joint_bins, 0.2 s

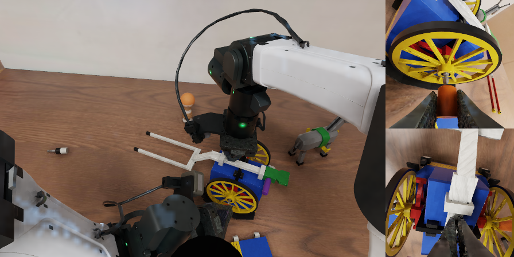R joints 29 113 96 -72 -1 -59, 331 -65 130, 1 0 -100, 100 -4 1, 0. L joints -58 94 18 50 -12 -59, 220 -50 84, 63 -65 -42, -21 -66 72, 18. Camera -25 2 567, 70 4 -71, 9 -100 3

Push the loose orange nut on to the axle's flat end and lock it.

128 127 127 129 128 128 0 128 126 128 127 128 128 33
